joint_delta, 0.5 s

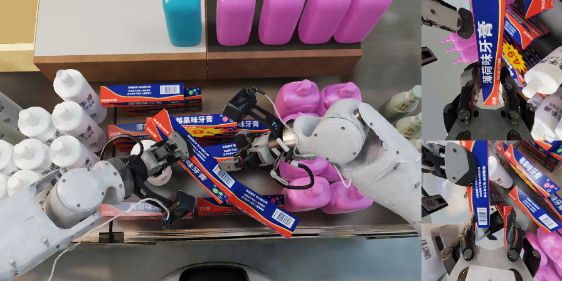R joints 4 -46 19 -95 29 8 71, 423 -35 331, 0 73 -68, 67 -51 -55, 71. L joints 115 46 -120 -121 69 -5 6, 440 68 333, 46 -67 -59, -27 53 -81, 36. Camera 242 12 1127, 26 -1 -97, -3 -100 0

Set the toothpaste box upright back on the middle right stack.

R551526463488511492523501 L382374607425576459531483
